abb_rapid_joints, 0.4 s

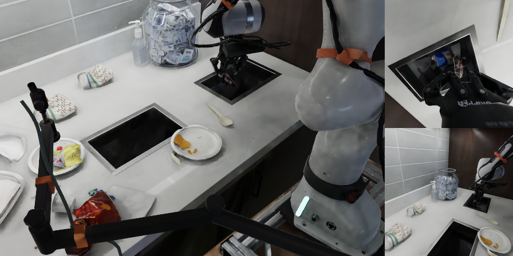R joints -20 28 -1 -120 3 149 -3, 541 -211 25, 0 0 -100, 35 94 0, 32. Camera -218 600 726, 58 -49 -65, -64 -77 1
MoveAbsJ [-20.2,27.9,-1.0,-120.3,2.6,148.9,-2.9], vmax, fine, tool0;
g_MoveTo 32.0;

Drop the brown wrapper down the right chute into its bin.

MoveAbsJ [-19.2,28.4,-2.0,-120.2,4.0,149.4,-4.0], vmax, fine, tool0;
g_MoveTo 0.0;
